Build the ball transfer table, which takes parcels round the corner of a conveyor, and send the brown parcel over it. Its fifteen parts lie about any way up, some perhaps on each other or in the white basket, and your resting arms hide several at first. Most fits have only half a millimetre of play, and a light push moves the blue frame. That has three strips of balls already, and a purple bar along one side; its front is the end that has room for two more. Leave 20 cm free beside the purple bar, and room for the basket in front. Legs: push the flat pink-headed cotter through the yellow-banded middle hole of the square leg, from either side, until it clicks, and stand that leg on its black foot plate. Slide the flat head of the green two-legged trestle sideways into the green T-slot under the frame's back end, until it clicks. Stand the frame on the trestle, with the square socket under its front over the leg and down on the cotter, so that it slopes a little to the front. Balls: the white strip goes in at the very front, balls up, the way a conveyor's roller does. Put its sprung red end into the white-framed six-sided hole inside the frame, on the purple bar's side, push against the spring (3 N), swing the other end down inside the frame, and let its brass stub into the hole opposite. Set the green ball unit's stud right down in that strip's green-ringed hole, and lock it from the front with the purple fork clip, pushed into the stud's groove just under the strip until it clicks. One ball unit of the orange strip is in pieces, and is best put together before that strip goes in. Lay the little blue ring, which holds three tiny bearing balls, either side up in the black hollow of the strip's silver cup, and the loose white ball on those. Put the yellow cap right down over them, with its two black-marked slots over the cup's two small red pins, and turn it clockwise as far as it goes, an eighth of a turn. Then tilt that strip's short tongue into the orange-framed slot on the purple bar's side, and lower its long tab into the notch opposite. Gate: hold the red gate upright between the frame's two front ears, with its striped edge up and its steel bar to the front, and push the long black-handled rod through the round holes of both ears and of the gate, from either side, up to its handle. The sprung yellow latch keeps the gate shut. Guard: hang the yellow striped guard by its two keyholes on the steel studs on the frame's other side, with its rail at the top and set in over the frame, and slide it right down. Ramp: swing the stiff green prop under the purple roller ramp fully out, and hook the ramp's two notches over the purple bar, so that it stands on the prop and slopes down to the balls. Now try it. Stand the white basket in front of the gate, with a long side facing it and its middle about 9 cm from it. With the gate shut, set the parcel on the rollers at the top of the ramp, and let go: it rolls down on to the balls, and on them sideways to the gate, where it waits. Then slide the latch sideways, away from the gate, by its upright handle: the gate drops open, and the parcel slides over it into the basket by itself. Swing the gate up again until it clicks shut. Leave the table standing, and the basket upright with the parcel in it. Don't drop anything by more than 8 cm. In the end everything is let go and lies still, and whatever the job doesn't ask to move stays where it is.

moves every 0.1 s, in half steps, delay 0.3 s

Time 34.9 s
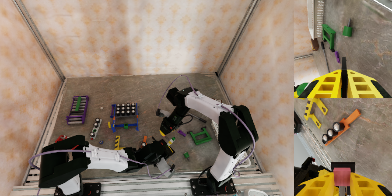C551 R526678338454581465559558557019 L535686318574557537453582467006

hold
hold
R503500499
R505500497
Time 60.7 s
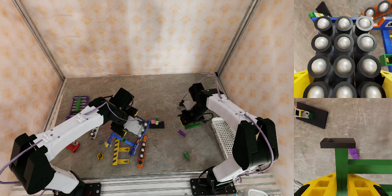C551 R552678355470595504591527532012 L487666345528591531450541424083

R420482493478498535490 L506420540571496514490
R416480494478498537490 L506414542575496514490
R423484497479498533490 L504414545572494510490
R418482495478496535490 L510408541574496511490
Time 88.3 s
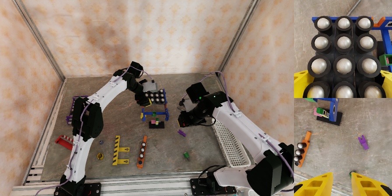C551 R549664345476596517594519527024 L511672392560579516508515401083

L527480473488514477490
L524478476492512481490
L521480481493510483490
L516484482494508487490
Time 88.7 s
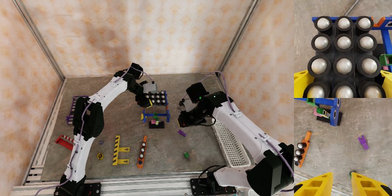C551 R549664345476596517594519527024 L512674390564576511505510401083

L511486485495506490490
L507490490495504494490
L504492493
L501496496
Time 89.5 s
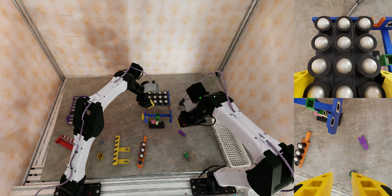C551 R549664345476596517594519527024 L515671388570571506502506400083

L500504494499502496490
L500504494
L499504496
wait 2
L500504500
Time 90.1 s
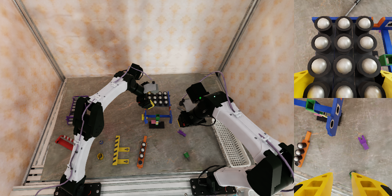C551 R549664345476596517594519527024 L515672387570571504501504400083

L499510502
L499510502
L501506504
L501502504
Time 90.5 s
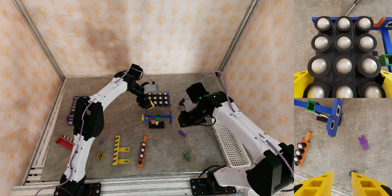C551 R549664345476596517594519527024 L515673387571571503501504400083

hold
hold
hold
L499496502
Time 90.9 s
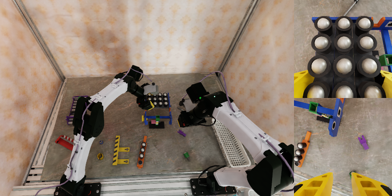C551 R549664345476596517594519527024 L515675387571571504501504400083

L499494502
L499492502
L499490502
L500492500
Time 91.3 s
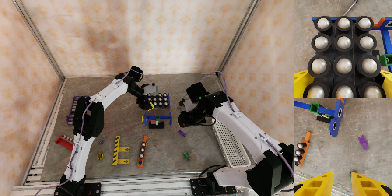C551 R549664345476596517594519527024 L515676387571571504501504400083

L498492499
L498490499
L500490500
L500488500
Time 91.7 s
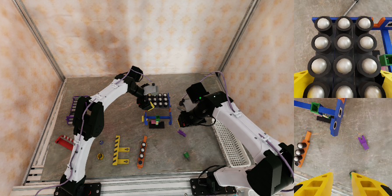C551 R549664345476596517594519527024 L516676387571570504501505400083

L500492500
L500494500
L500498500
L500502500
hold
L499496502
L499492502
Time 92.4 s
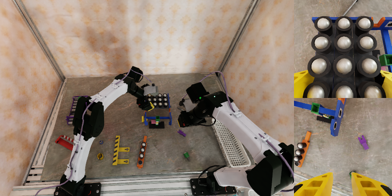C551 R549664345476596517594519527024 L515677387571571504501504400083

L500492500
L500492500
L500492500
L500492500
L500492500
L500492500
L499494502
hold
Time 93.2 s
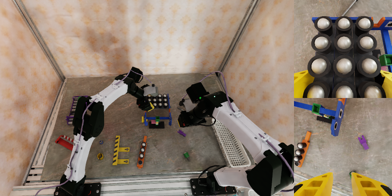C551 R549664345476596517594519527024 L515677387571570504501505400083

hold
L499504502
L499508502
L499512502
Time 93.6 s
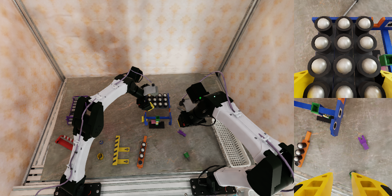C551 R549664345476596517594519527024 L515676387571570504501505400083

L499516502
L499514502
L499510502
L499508502
L499508502
L499506502
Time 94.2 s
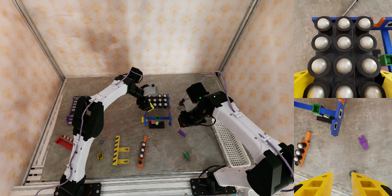C551 R549664345476596517594519527024 L515677387571570504501505400083

L499506502
L502504501
L500504500
L500504500
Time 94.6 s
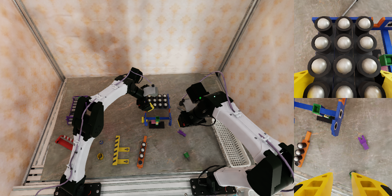C551 R549664345476596517594519527024 L515678387571570505501505400083

L500506500
L500504500
hold
L500504500
hold
L500504500
L500508500
L500514500
L498520499
L498522499
L500518500
L500516500
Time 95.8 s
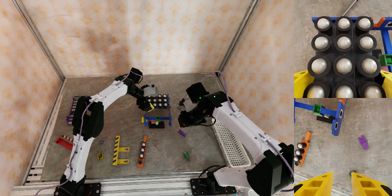C551 R549664345476596517594519527024 L515679387571570505501505400083

L500518500
L500516500
L500512500
L500508500
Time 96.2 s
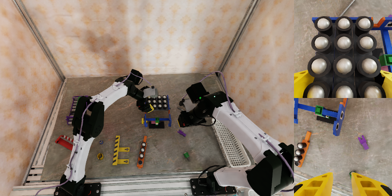C551 R549664345476596517594519527024 L515681387571570505501506400083

L498508499
L498510499
L498508499
L498508499
L499508497
L498508499
L498508499
L498508499
L499508497
L498506499
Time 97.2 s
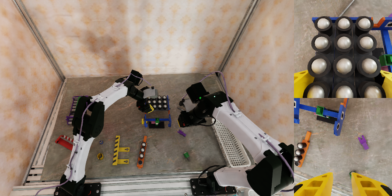C551 R549664345476596517594519527024 L515682387572570505501506400083

L499506497
L499506497
R489478503501484496529 L501506498497498501514
R478456503502470492529 L501504498499500502511
R470452507507458490516 L490480497502500501510
R468464502509450486500 L473466491501498504500
R474486496508448482500 L463480490497496510500
R474496496506446481500 L457506489489496513500
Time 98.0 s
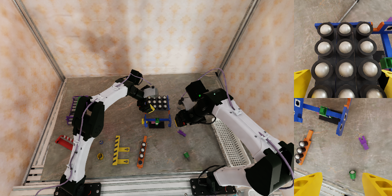C551 R547658346476595517592517536053 L517679388575566505500508400092

R473498500508446482500 L449510484486496517500
R472498504510444482500 L442502477482498517500
R470498503510444482500 L426490476478488522500
R470500503511444485500 L412478478475480526500
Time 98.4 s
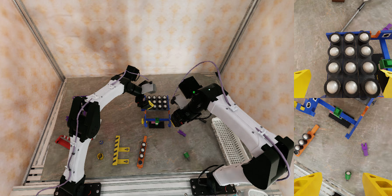C551 R543657345479597515583510555053 L514672389577564509501513401092

R468504502511444485500 L407490477469470530500
R467506504511444485500 L404514478464462535500
R465506506511444485500 L401540475458456539500
R463506505511444485500 L398558472456452540500
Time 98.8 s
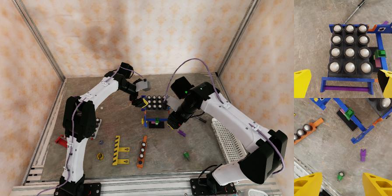C551 R538658345482597514566502575053 L505667389575566509505508400092

R463506505511444485500 L393566466453450542500
R461508504513444485500 L391572461451448543500
R461510504512444487500 L391572459453448542500
R461512504512444487500 L391572455453448542500
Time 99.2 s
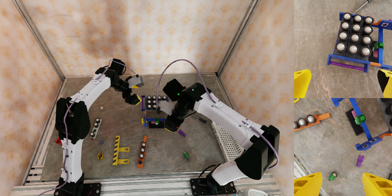C551 R533660344486598513544495590053 L494664389568572515522500402092

R459512504511444487500 L390572450453448542500
R456512505512444487500 L390570450453448542500
R454512506512444489500 L390572444455446542461
R454514506514444490500 L387574439455446542461
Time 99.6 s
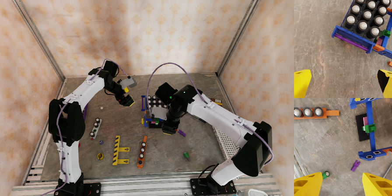C551 R529663341491599512515490598053 L481669388556581518545489412092

R452516506514444490500 L388574435455446542479
R450518505514444490500 L388570435458448541500
R451520503512444489500 L388572431459448542500
R451522501512444489500 L388572424459448542500
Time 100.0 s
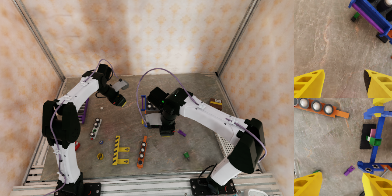C551 R524666339495599513487487598053 L469674384544588519565483426054

R452522499512444489500 L389572420459448542500
R453522497512444489500 L391568421461448542500
R464518501509458492500 L414556435468462536500
R466520502509460492500 L416554433469462536500
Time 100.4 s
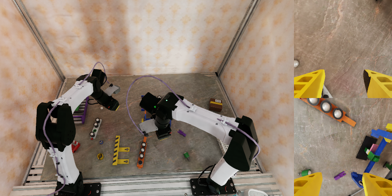C551 R518669337497599515461485591053 L456681378531594516582482445053

R465524499507458490500 L413556430471460537500
R467522498507464492500 L421552431472466535500
R466528493507462492500 L417554430471464537500
R466528493507458490500 L416554427473464538500
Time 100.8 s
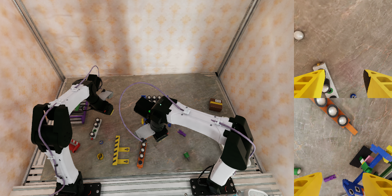C551 R515671336498598517445485582053 L448686373522597513591484461053

R471528493507464492500 L423550427474468536500
R470538488506460487500 L437538440475476532500
R471544486507456485500 L455524458481486527500
R468552481505448483500 L463518463482492524500
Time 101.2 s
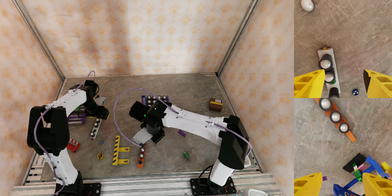C551 R511674335498598520431485570053 L441692367514599509596488476053

R469558478506446481500 L464518461480494523500
R469562478506444481500 L467520460480496523500
R471562478508446482500 L467520458480496523500
R480552485507460485500 L470518461481496519500
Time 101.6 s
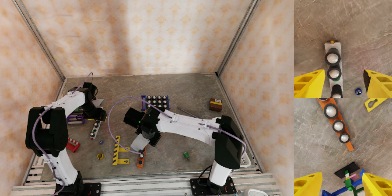C551 R506679332499598522415487551053 L438693366511599509598491483053

R484548491506470489500 L474516464482498517500
R489546494505476491500 L481514469485500514500
R492546493505480491500 L486512477489500509500
R494546492502482492500 L493510483490500505500
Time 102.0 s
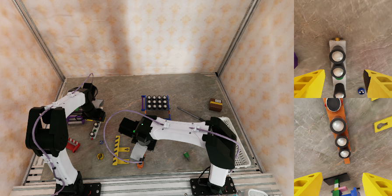C551 R503685328500597524406492532053 L436694364505600507599496485053

R494540492502484492500 L499506491
R495538494502486492500 L501506496
R494536492502486492500 L502504501
R497538491502486492500 L503504505
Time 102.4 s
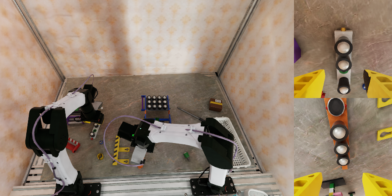C551 R502690328500597525403494525053 L434695361500600502599500485053

R499536491502488492500 L503502505
R500530494502490494500 L503498505
R499524496502492494500 L502496507
R501522496500494494500 L502496507
